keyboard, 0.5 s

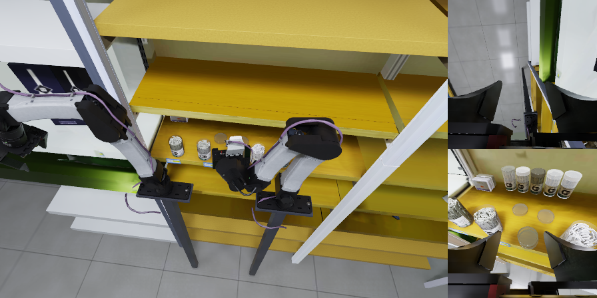R 18 748 574, -14 11 98, 99 2 14, 87. L -633 636 469, -47 87 15, 19 -6 98, 87. Camera 841, 0 79 62, 100 0 0

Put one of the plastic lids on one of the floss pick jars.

R> d4 f27 w10 e1 l2 L> d1 w1
